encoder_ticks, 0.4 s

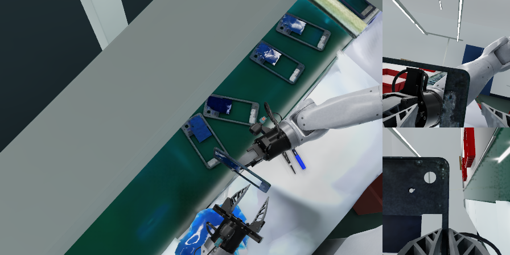R joints -47 -42 0 -86 136 25 40, 383 19 172, 26 96 6, -7 8 -99, 5. L joints 74 -33 -32 -93 -71 -28 -58, 299 40 212, 12 -97 21, -97 -7 23, 53. Camera 331 253 1390, 17 -19 -97, -75 -66 0
1515,1569,2047,1072,3591,2330,2503,5,2892,1676,1687,986,1245,1733,1389,53

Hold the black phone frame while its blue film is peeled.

1497,1539,2047,1122,3482,2245,2608,0,2837,1685,1696,1018,1170,1930,1370,54
